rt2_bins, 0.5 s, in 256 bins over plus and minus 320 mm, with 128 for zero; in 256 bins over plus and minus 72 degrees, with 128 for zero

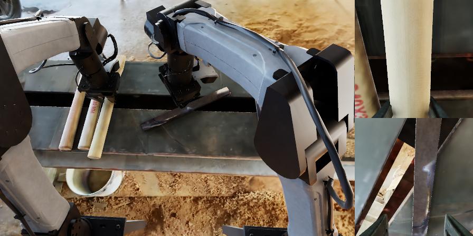R 350 30 78, 1 6 -100, -85 -52 -4, 54. L 363 245 28, -6 -1 -100, 0 -100 1, 31. Camera 49 3 554, 44 5 -90, 5 -100 -3

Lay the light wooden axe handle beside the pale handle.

0 128 128 128 127 128 128 111 128 128 124 128 128 128 213
